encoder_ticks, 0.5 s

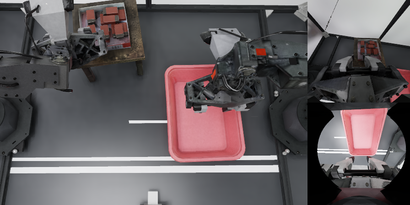R joints -3 -4 10 6 85 85, -13 -142 222, -11 2 -99, 4 -100 -2, 49. L joints 2 -8 23 -131 -85 72, 166 187 246, 75 12 -65, 17 -99 2, 34. Camera -172 0 795, 29 -1 -96, 0 -100 1
2014,2000,2166,2120,3020,3020,49,2067,1961,2310,554,1076,2870,34

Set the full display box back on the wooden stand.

done
